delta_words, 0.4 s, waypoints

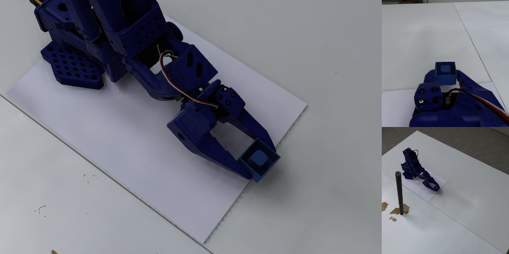R 67 484 209, 67 42 -61, -68 0 -74, 30. Camera 531, 0 89 45, 100 0 0

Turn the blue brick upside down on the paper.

R left 5 down 20 tipnear 4 tipright 5 close 17
